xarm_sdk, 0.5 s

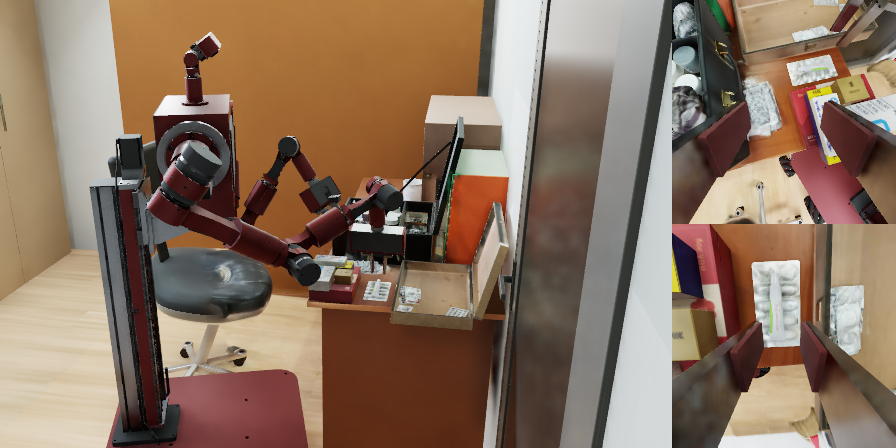R 508 -6 89, 10 23 -97, 93 -36 1, 31. L 414 188 172, 49 -31 -81, -54 -84 -1, 58. Camera 129 -1766 887, 13 93 -34, 99 -14 0
right.set_servo_cartesian([507.8, -5.9, 89.2, 179.6, -14.5, 68.9])
right.set_gripper_position(282)
left.set_servo_cartesian([413.6, 188.0, 172.0, -179.6, -35.7, -32.8])
left.set_gripper_position(539)

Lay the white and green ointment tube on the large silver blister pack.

right.set_servo_cartesian([492.3, -86.1, 119.1, 180.0, -26.0, 64.7])
right.set_gripper_position(280)
left.set_servo_cartesian([413.5, 188.0, 171.8, -179.7, -35.7, -32.7])
left.set_gripper_position(535)
